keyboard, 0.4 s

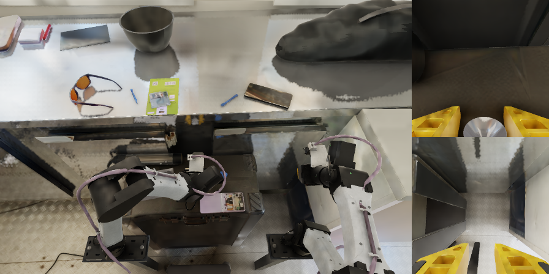R 354 727 345, -3 86 50, 100 0 5, 20. L -36 846 407, -3 66 75, 100 2 2, 35. Camera 859, 0 83 56, 100 -1 0

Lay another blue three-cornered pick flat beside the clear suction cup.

R> x1 L> d4 r35 w7 i4 l4
